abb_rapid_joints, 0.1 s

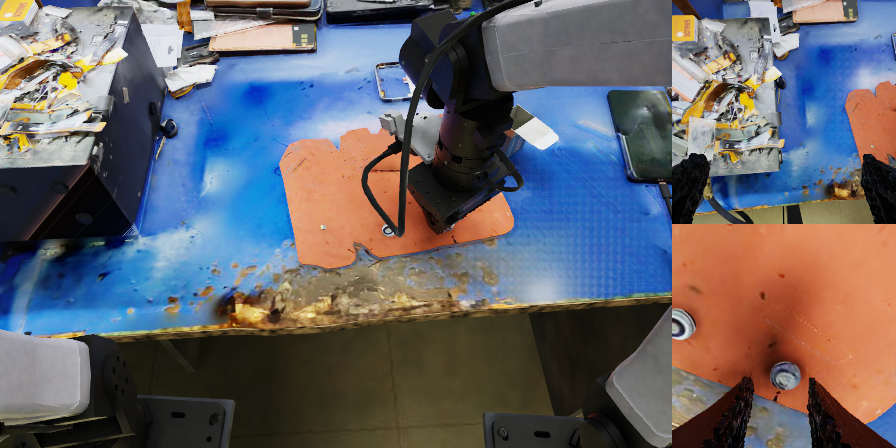R joints 27 99 59 -49 0 -12, 258 -98 26, 1 0 -100, 63 -78 1, 36. L joints 12 76 100 -84 7 10, 275 273 318, 49 -1 -87, 0 -100 1, 94. Camera -82 -3 545, 53 6 -85, 6 -100 -3
T_ROB_R: MoveAbsJ [27.3,99.1,59.0,-49.0,-0.1,-12.4], vmax, fine, tool0;
T_ROB_R: g_MoveTo 36.0;
T_ROB_L: MoveAbsJ [12.5,76.5,99.9,-84.1,6.8,9.9], vmax, fine, tool0;
T_ROB_L: g_MoveTo 94.0;

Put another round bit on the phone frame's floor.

T_ROB_R: MoveAbsJ [27.0,101.3,57.7,-46.4,-0.5,-12.7], vmax, fine, tool0;
T_ROB_R: g_MoveTo 36.6;
